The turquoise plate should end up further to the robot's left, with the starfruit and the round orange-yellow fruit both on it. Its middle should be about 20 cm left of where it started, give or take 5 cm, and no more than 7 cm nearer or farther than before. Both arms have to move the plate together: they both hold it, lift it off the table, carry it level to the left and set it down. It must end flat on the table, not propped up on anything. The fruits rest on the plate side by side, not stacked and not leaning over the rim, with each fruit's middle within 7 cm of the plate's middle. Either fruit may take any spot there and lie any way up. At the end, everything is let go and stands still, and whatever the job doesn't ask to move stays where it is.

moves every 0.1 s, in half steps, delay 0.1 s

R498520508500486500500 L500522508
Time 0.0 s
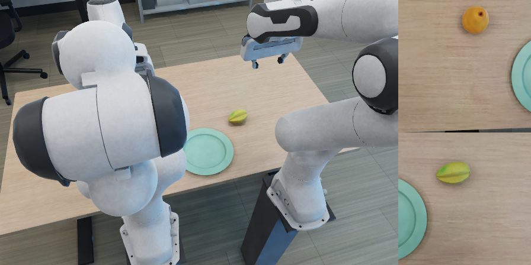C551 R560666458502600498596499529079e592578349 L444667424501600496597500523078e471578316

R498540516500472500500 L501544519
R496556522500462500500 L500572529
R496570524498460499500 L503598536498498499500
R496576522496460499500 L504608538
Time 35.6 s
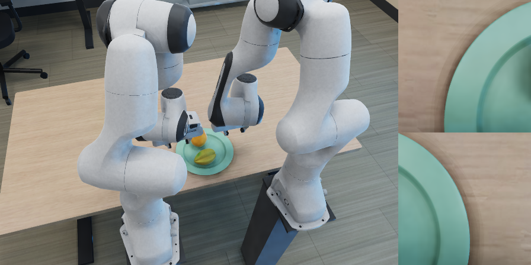C551 R537743445495600499596505528058e558591426 L481747432503600501596497529061e472594402

R476510506 L497476487500506500500
R476510506e464514495 L499476489500506500500
R479510507 L499478489500506500500
R481510507 L497478487500506500500
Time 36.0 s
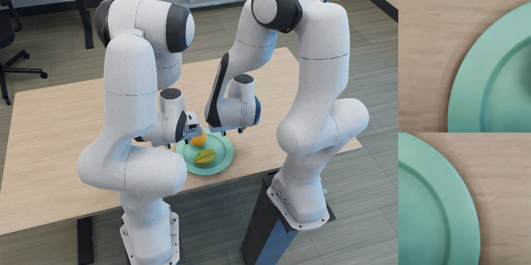C551 R535742444496600499596504526058e556591425 L481746432503600502596497529061e471593401

R483512508 L497480487500506500500
R490512508 L498484491
R494512509 L497490495
R494512509
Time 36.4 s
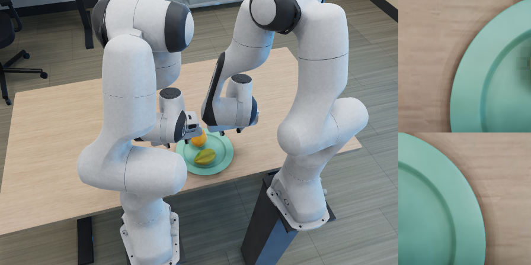C551 R534742444495600499597505526058e555591424 L481743431503600502596497526061e471592399

R494512509
R494512507 L499506502
R497514505 L499506502
R501514504 L501506502
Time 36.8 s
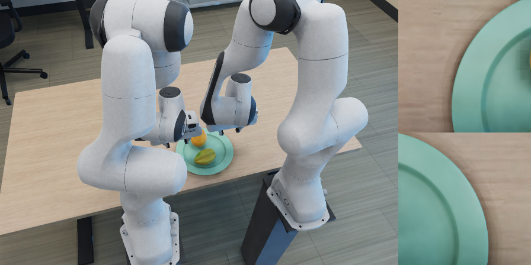C551 R533742445495600499596505527058e554591424 L480743430503600502596497526061e471591398

R503510503 L501506502
R505506503 L501506502
R503502503 L501506502
L501506502
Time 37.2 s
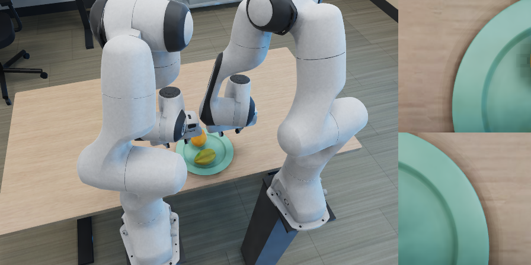C551 R533744445496600498596505527058e553592425 L480743430503600502596497526061e471591398

R500496500 L501506502
R500496500 L501506502
R500496500 L501506502
R500496500 L501506502
R501496498 L501506502
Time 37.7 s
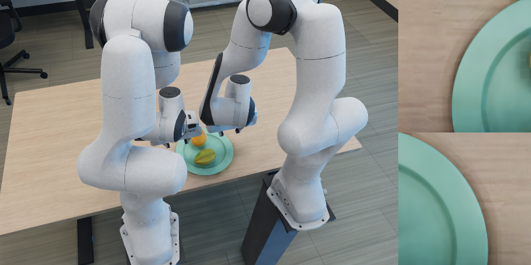C551 R533744445496600499596504527058e553593426 L480743430503600502596497526061e471591398

R501496498 L501506504
R501496498 L501504504
R501496498 L501502502
R501496498
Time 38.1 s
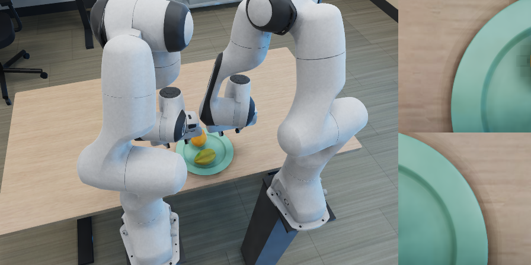C551 R533744445496600499596504527058e553593426 L481744431503600501596497526061e471591399

R501496498
R501496498
R501496498
R503522497 L504524501
R503548497 L510548501
R503578495 L512578501
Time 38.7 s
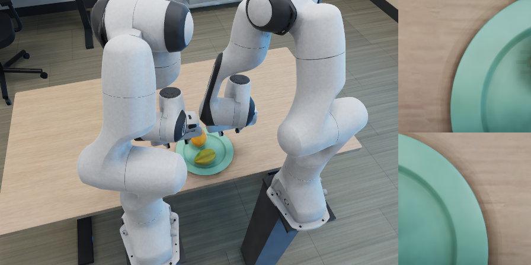C551 R533745446496600500596504527058e553595428 L481745431503600501596497526061e471594401

R503600495 L514594502
R498608499 L512598503
R493592504 L509578505
R488582507 L509564506
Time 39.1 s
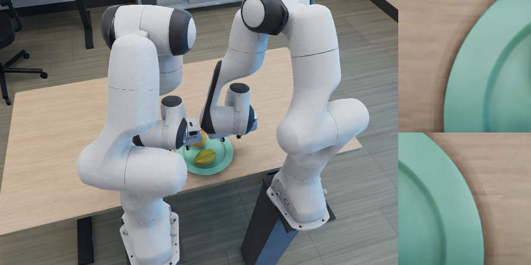C551 R535755444498600500596502527058e552603436 L482757430504600500596496527061e472603410

R485568508 L506548508
R483558510 L506538508
R485550510e501552533 L504530507
R487544509e500546529 L504526507
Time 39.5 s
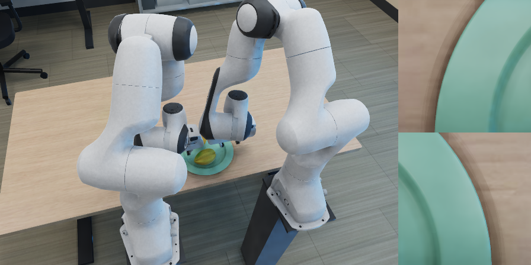C551 R534762444498600500596502527058e551612442 L482764430504600500596496527061e473611415

R493536511 L503518505
R495532509 L503514505
R494528509 L503512505
R492528508 L503510505
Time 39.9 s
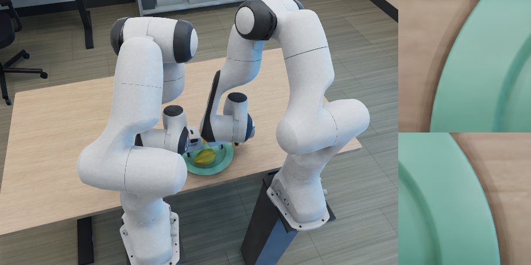C551 R534764444497600499596503528058e551614444 L483766430504600500596496527061e473614417

R492530508 L502510507
R494530507 L503510505
R494532507 L503510505
R494532507 L501512504
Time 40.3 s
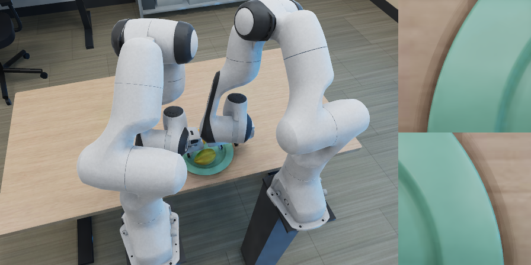C551 R534765444497600499596503528058e551616444 L483767431504600500596496527061e473615417

R494532509 L501514504
R494530509 L501514504
R494526509 L501514504
R494524509 L501514504
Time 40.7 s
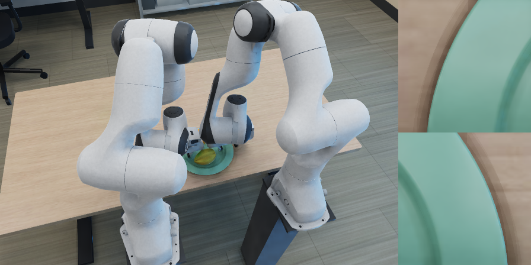C551 R534767444497600499596503528058e550617445 L483767431504600501596496527061e473615418

R496522507 L501514504
R496520507 L501514504
R496520507 L501514504
R496518507 L501514504
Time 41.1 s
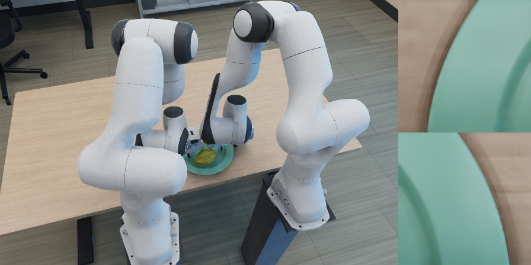C551 R533767444497600499596503528058e550618446 L483767431504600501596496527061e473615418

R497514505 L501514502
R497514505 L501514502
R497514505 L501514502
R495510505497502505495 L503508503502502499495
R495504505495502509495 L503504503503502495495
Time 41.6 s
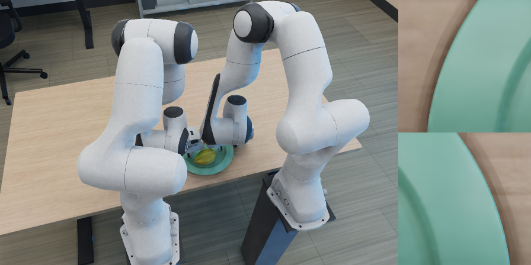C551 R533767444496600500596504528056e551618446 L483767431504600501596495527057e473615418

R495504503495502509491 L501504502503502495491
R498504501496502507491 L496504501503500497491
R497504497497500505491 L495504503502500499495
R495504495497500503491 L494504500502500501491
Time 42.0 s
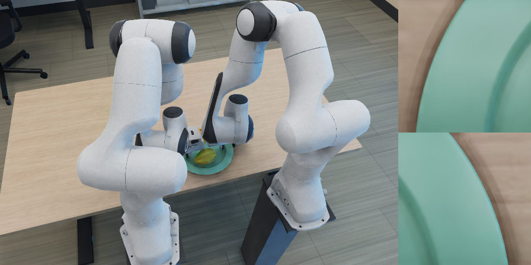C551 R533767446494600499596506526038e553618447 L483767431507600502596493527042e472615418

R494504492497498503491 L498504499502502501491
R494504492497498503495 L496504499502502501491
R494504492497498503495 L496504499500502500491
R494504492497498503495 L496504499500502500495
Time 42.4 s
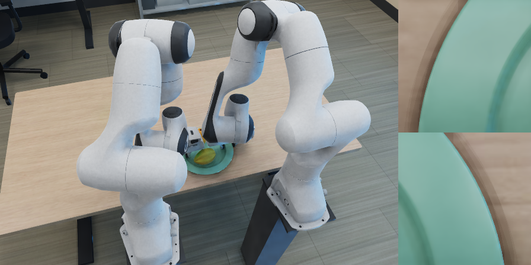C551 R533767446494600499596506526037e554618448 L484767431507600502596493527037e471615418

R494504492498498501506 L496504499500502500495
R494504492 L497504497500502500495
R494504492 L499504498500502500506
R490502491 L502502499
R486500490 L506498500
R486496490 L506494500
R486490490 L506490500
R486478490 L506478500
R486466490 L506466500
R484444490 L504442499
R482420489 L502420499
R460406481 L479406492
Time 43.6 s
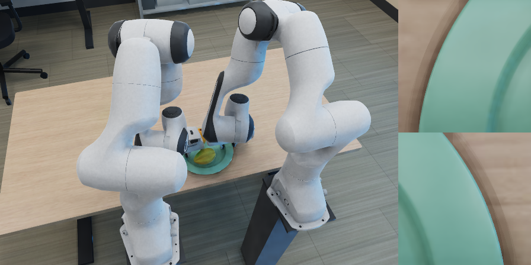C551 R533766446493600499596507526037e554616446 L483766431507600502596493527037e470613417

R439398473 L457398484
R414412464 L434412476
R397430458 L418432467
R415450461 L435450472
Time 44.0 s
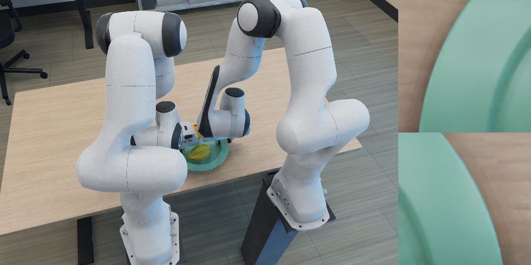C551 R524758444493600498596508525037e549609439 L474758430507600503596493527037e464607413

R415464463 L436462475
R413472468 L435470478
R429476479 L450472486
R417474478 L440470486
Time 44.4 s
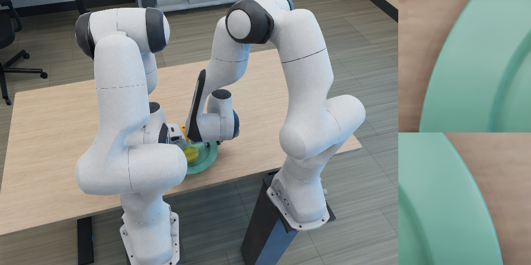C551 R514757439493600498596507525036e539606430 L463757425507600501596493527037e454605411

R410474474 L432470484
R423472477 L445470487
R416472473 L436470483
R409472469 L430470481
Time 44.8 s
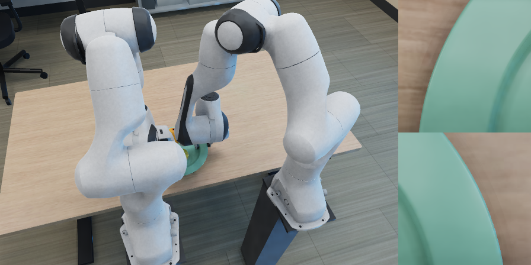C551 R504757437494600499596506526036e532606422 L453757423507600501596493527037e446605410

R424472473 L446470485
R417474471e468482427 L438472483
R409476469e468488427 L431474479
R424478473 L446474485
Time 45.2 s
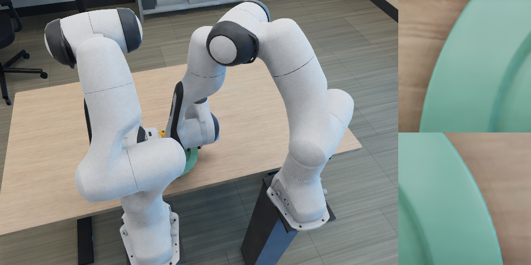C551 R494757434494600499597506525036e526606413 L443757420508600501596492527037e438605407

R430500477 L452494487
R440518484 L463510492
R450528486 L474520495
R463538492 L485532500
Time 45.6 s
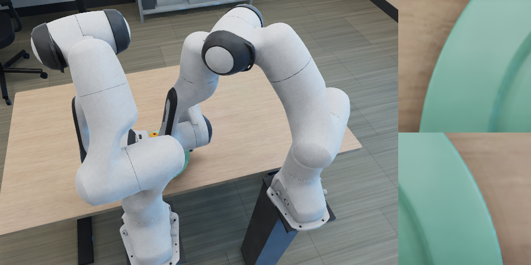C551 R486758431493600499596507526036e522608409 L436758418507600502596493527037e433606406

R472540495 L495538505
R478538496 L500536506
R478530496 L502528507
R478522498 L502520509
